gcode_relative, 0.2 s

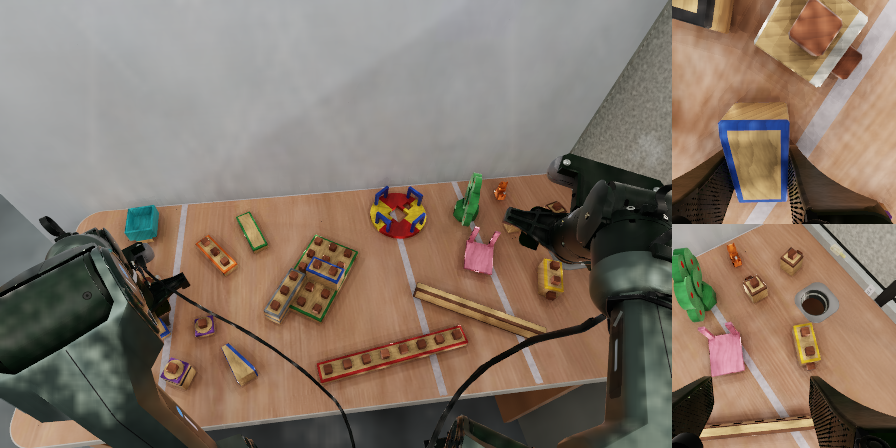R 242 -309 200, 44 -29 -85, -55 -84 0, 60. L 260 320 15, -2 -1 -100, 52 -86 0, 31. Camera -31 33 657, 59 -6 -80, -10 -100 0

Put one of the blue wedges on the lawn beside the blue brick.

T1 G91 G1 X0.0 Y0.0 Z0.0 A0.0 B0.0 C0.0 S59.5
T2 G91 G1 X0.0 Y0.0 Z0.0 A0.3 B0.1 C0.1 S0.0
